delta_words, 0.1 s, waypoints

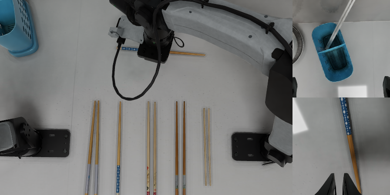R 22 645 235, 1 100 1, 28 -1 96, 11. L -341 417 286, 3 89 45, 100 -1 -4, 98. Camera 712, -1 98 18, 100 1 0

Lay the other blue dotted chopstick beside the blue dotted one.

R left 1 down 2 away 21 tipnear 1 ccw 11 tipleft 1 open 1 L right 0
